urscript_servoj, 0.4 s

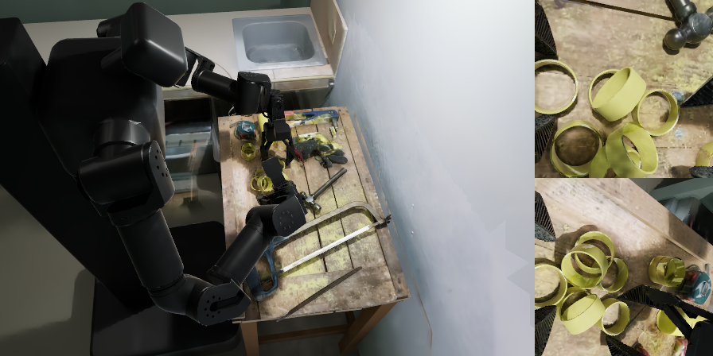R joints -16 -36 43 -110 12 19 63, 329 -3 57, -7 67 -74, 96 25 14, 63. L joints -18 36 -40 -109 -31 42 -77, 375 123 14, 0 -35 -94, -100 0 0, 59. Camera 185 -662 1086, 11 57 -82, 98 -19 0
servoj([-0.2858, -0.6306, 0.7525, -1.9204, 0.2010, 0.3274, 1.1059]) # right
rq_move(85) # right
servoj([-0.3117, 0.6287, -0.6955, -1.9109, -0.5407, 0.7404, -1.3504]) # left
rq_move(97) # left

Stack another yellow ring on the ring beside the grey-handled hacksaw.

servoj([-0.5265, -0.5613, 0.8861, -1.6557, 0.2313, -0.1075, 1.2911]) # right
rq_move(84) # right
servoj([-0.3106, 0.6335, -0.6934, -1.9273, -0.5432, 0.7506, -1.3583]) # left
rq_move(138) # left
